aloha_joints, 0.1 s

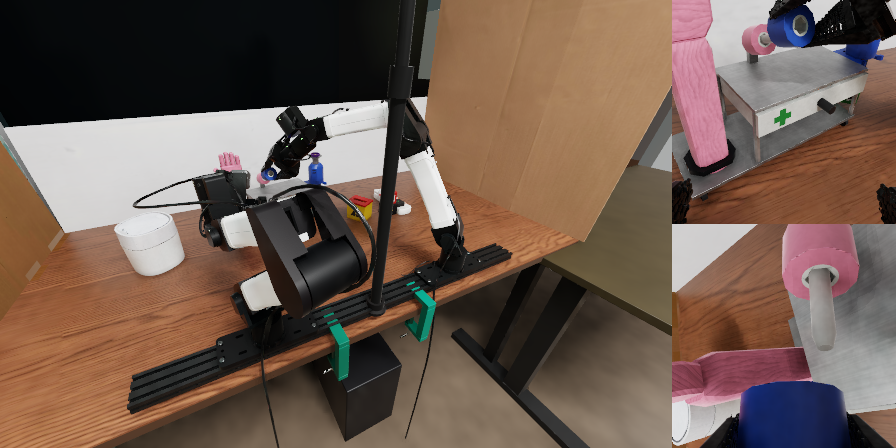R joints 37 119 106 -26 -7 59, 462 116 220, 54 54 -65, -10 -72 -69, 42. L joints 16 42 15 12 41 10, 282 214 213, 87 -44 -21, -45 -90 0, 76. Camera -386 284 528, 77 -37 -51, -43 -90 0
[0.272, 0.729, 0.254, 0.201, 0.720, 0.168, 0.80, 0.637, 2.079, 1.843, -0.455, -0.123, 1.026, 0.44]

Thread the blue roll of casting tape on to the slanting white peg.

[0.272, 0.729, 0.254, 0.201, 0.720, 0.168, 0.80, 0.616, 2.113, 1.854, -0.452, -0.105, 1.014, 0.37]
